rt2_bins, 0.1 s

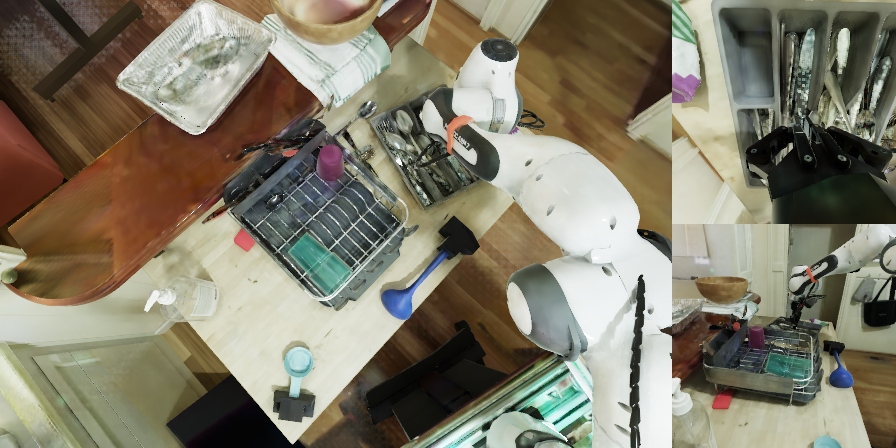R 712 -268 41, -1 3 -100, 3 100 3, 11. Camera 442 217 915, 23 -13 -97, -49 -87 0

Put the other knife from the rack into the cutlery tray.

0 128 128 128 129 128 128 255
